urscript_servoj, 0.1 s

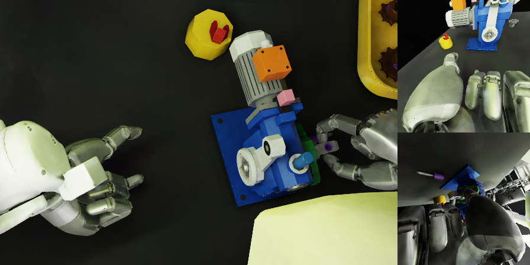R joints 101 -67 -52 102 -88 -35 8, 379 -198 76, 8 54 -84, -96 -18 -21, 13, tips -43 -87 194, -41 -107 195, -22 -77 100, -1 -79 92, 17 -86 81. L joints 77 -63 -16 108 54 -25 -28, 351 84 86, 42 -90 -14, -60 -16 -79, 71, tips -56 59 199, -55 142 200, -20 76 100, 0 78 94, 19 84 83. Camera 140 211 900, 29 -24 -93, -3 -97 24
servoj([1.7655, -1.1615, -0.9159, 1.7857, -1.5368, -0.6135, 0.1403]) # right
rq_move(219) # right
set_thumb([-0.043, -0.087, 0.194]) # right
set_index([-0.041, -0.107, 0.195]) # right
set_middle([-0.022, -0.077, 0.100]) # right
set_ring([-0.001, -0.079, 0.092]) # right
set_little([0.017, -0.086, 0.081]) # right
servoj([1.3397, -1.1010, -0.2878, 1.8913, 0.9378, -0.4403, -0.4964]) # left
rq_move(65) # left
set_thumb([-0.056, 0.059, 0.199]) # left
set_index([-0.055, 0.142, 0.200]) # left
set_middle([-0.020, 0.076, 0.100]) # left
set_ring([0.000, 0.078, 0.094]) # left
set_little([0.019, 0.084, 0.083]) # left

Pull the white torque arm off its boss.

rq_move(255) # right
servoj([1.3112, -1.0578, -0.2652, 1.9528, 1.1026, -0.6179, -0.3812]) # left
rq_move(57) # left
set_index([-0.055, 0.141, 0.200]) # left
